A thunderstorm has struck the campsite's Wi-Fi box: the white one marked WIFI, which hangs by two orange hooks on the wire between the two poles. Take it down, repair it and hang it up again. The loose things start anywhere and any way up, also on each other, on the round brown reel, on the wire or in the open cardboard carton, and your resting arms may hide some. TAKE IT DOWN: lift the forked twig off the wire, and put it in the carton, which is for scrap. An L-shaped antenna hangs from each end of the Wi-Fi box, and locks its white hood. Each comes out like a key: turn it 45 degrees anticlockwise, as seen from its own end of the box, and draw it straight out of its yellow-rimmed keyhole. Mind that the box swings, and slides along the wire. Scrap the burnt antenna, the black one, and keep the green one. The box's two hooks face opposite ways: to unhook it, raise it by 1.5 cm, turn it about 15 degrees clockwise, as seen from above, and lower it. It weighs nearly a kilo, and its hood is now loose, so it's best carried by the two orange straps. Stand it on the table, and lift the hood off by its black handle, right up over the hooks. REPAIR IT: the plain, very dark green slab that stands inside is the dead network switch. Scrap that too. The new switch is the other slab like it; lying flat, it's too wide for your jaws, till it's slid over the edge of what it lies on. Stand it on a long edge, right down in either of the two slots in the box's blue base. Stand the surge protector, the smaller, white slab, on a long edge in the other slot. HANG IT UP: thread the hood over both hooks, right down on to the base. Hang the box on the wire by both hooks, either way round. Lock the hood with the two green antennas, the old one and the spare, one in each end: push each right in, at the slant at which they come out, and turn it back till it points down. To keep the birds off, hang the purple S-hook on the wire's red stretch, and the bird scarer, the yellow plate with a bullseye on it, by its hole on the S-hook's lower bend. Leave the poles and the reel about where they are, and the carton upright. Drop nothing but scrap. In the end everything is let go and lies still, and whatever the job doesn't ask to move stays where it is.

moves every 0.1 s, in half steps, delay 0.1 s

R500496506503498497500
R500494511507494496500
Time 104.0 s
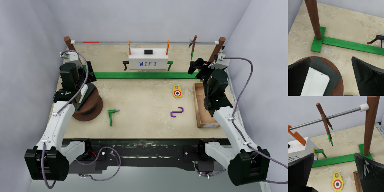C561 R569666389502504600596528497088 L423680384489538592599492515088

R497484525514488489486
R496474540524482485486
R493458551534474478477
R487446556543468476486
R483436555546466473478
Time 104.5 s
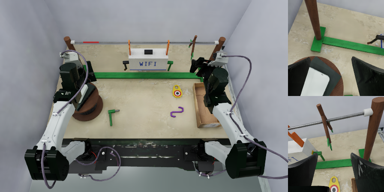C561 R570667397494498600598520506062 L423680384489538592599492515088

R480430549547466474486
R479428536543472478490
R482422528541476483492
R484418524537482487493
R488418522534486490495
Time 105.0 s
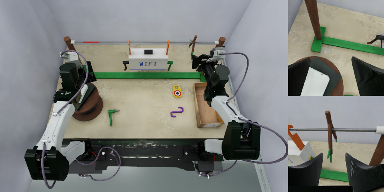C561 R568666405478486597597509523043 L423680384489538592599492515088

R492426521530490491500
R494436520527492491500
R495442518523494492500
R497444520521496493500
R498446516517496495500
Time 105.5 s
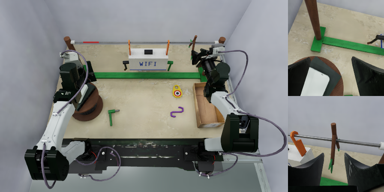C561 R566662408473480594596504529042 L423680384489538592599492515088

R500448511516498496500
R501454507516498496500
R503458506514500498500
R504462504513500496500
R504462504511500497500
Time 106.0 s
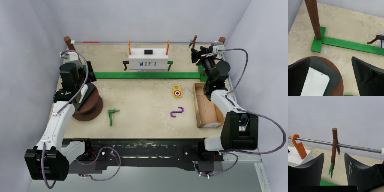C561 R565661410471479593595503530042 L423680384489538592599492515088

R504460504511500497500
R504460504511500497500
R504460504511500497500
R506462503511500497500
R506464503511502497500
R506464503511502497500
R504464504511502497500
R504464504511500497500
R503464503511500497500
R503464503511500497500
R504464504510502499500
R504464504510502499500
R504464504510502499500
R503464503511500497500
R503464503511500497500
R503468503510500499500
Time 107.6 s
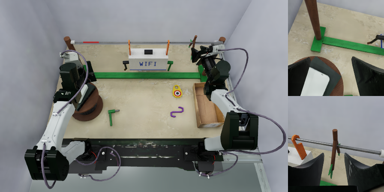C561 R565659410471477593595501530042 L423680384489538592599492515088

R504472502510500499500
R504472502508500500500
R504474502508500500500
R504474502508500500500
R504474502508500500500
R504474502508502500500
R504474502508500500500
R503474503508500500500
R503474503508500500500
R503474503508500500500
R503474503508500500500
R504474502508500500500
R503474503508500500500
R503474503508500500500
R503474503508500500500
R503474503507500499500
R504476502507502499500
R504478502507500499500
R504484502
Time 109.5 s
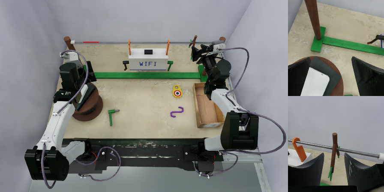C561 R565658410471476593595501530042 L423680384489538592599492515088

R503484500
R503484500
R501484501
R501484501
R500482508
R497482514
R494478525504502499500
R491478531
R491478531
R489484529
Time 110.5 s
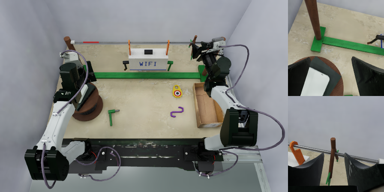C561 R565655414471474592595500530042 L423680384489538592599492515088

R491490525
R494492522
R494492522
R495494518
R494496517
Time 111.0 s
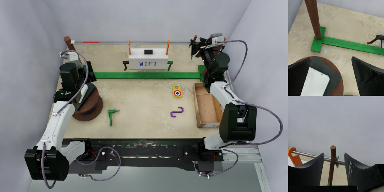C561 R564653418470474592595499531042 L423680384489538592599492515088

R494498517
R494498514
R497498511
R498500507
R498498504
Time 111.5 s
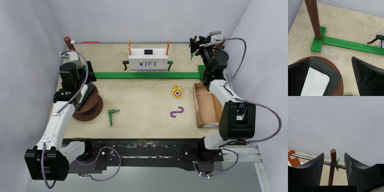C561 R563653420470474592595499531042 L423680384489538592599492515088

R498498504
R498498504
R498498504
R498498504
R498498504
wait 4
R499500501497502500460
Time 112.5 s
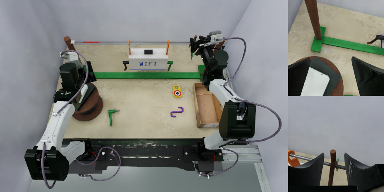C561 R563653420471474592595499530042 L423680384489538592599492515088

R499502501497502500460
R501502501497502500473
R500502500499500501490
R500502500499500501490
R500502500499500501490
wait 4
R500496500
R500490500
R500474497
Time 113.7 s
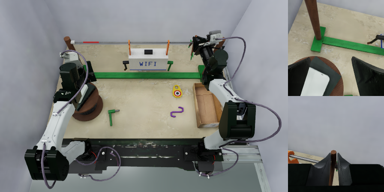C561 R563653420472475593596500529011 L423680384489538592599492515088

R500456494
R500424480
R501396466
R500372439
R500354422506500500490
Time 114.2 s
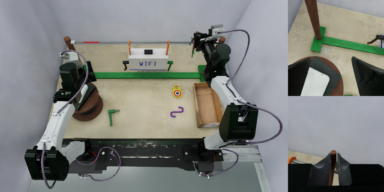C561 R563642419472477593596500529011 L423680384489538592599492515088

R499380409
R501416408
R501460417
R505500421486502497490
R508520418482506492490
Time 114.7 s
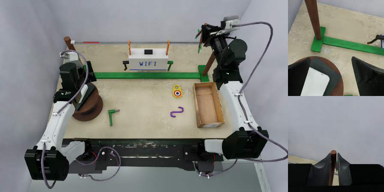C561 R563622403472473592596500528011 L423680384489538592599492515088

R507528435483504494490
R514556448475510488490
R522586465464514485490
R529620478450520479490
R532632475445522477490
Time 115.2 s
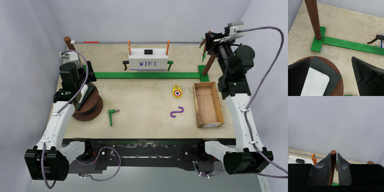C561 R566626392477486596597498523011 L423680384489538592599492515088

R536630471445522475490
R538620467447522473490
R539614463450524473490
R539606460450524473490
R541598459453524473490
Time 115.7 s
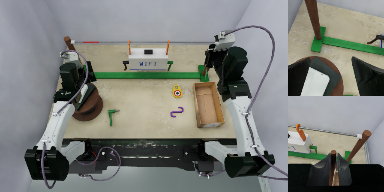C561 R571648387491522597599490512011 L423680384489538592599492515088

R545592460454524475490
R545590463454524475490
R542592466454524475490
R540594464454522475490
R542594463454522475490
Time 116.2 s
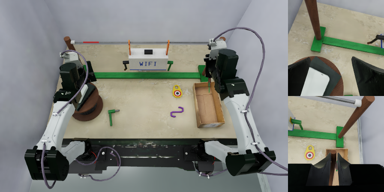C561 R577665380508549587598478503011 L423680384489538592599492515088

R543592461454524475490
R542594463451524475490
R541596461451524475490
R541596459452526476490
R542594457454528478490
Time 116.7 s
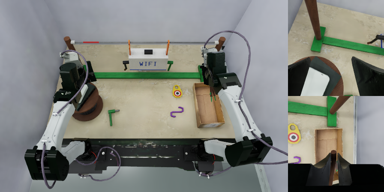C561 R584681375527570567593464501011 L423680384489538592599492515088

R542596454454528478490
R542602451452528476490
R544604447450528476490
R539606449454526478490
R537606451461524479490
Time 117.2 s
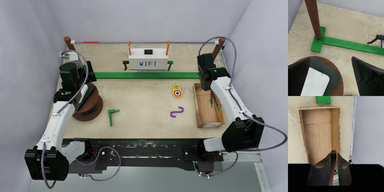C561 R589697370544580541588452501011 L423680384489538592599492515088

R529578458474518484490
R525570468485514490490
R517560481493510493490
R516566485497508494490
R514556489497508494490
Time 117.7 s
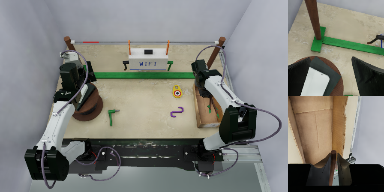C561 R591710366550582529585447503011 L423680384489538592599492515088

R512550492499508496490
R511540495502508496490
R512542492502506496490
R512540489499506496490
R512536489499506496490
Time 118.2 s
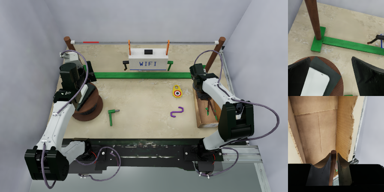C561 R591716366550582529585447502011 L423680384489538592599492515088

R512532489499506496490
R512534486499506496490
R513534485497506497490
R513530485497506497490
R513524485497506497490
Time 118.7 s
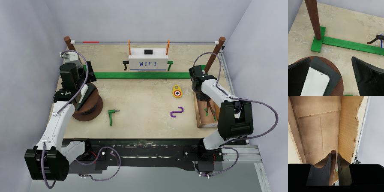C561 R591719367550581529585447502011 L423680384489538592599492515088

R513520485497506497490
R512518483497506497490
R513518482496506496490
R513518479496506496490
R513518479496506496490
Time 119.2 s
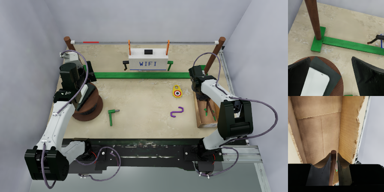C561 R591720367550581529585447502011 L423680384489538592599492515088

R513518479496506496490
R513516482496506496490
R513516482496506496490
R512514483497506497490
R510510488497506497490
R510510488
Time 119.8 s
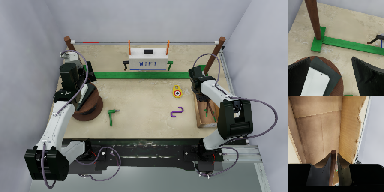C561 R591721366551581529585447501011 L423680384489538592599492515088

R510510488
R510508488
R510508488
R510508488
R510508488
R510508488
R510508488
R507506490
R503504494
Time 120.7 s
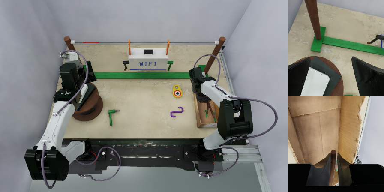C561 R593721365552581527584446500011 L423680384489538592599492515088

hold
hold
R501502499500500500527 L511506506499504499492
R501502499500500500527 L524510510499510496492
R499496499500500500524 L548522521497520494476
R496488498 L570532533496528490481
